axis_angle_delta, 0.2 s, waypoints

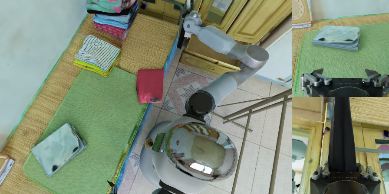R 210 -883 326, 20 -81 -56, 98 22 3, 51. L 303 335 180, 79 -20 -58, -26 -97 -2, 103. Camera 144 50 1233, 11 -28 -95, -93 -37 0

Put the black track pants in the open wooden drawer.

right position: -2.6 -2.1 0.0; rotation: 0.28 -0.85 0.45 3.2; gripper: 1.1
